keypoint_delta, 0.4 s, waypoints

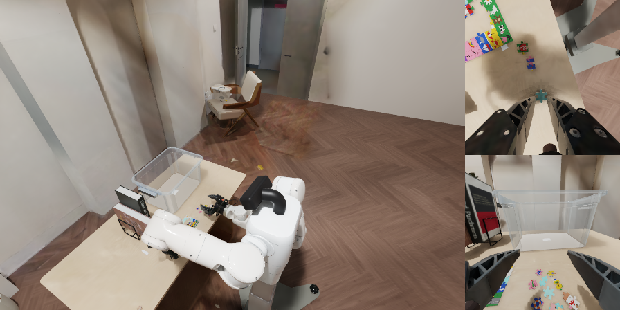R -172 1068 915, -85 9 51, 52 4 86, 86. L -322 1138 597, 1 100 -1, 65 -1 -76, 19. Camera 1169, 0 61 79, 100 0 0

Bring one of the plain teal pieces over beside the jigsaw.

L511508516500500505503500495
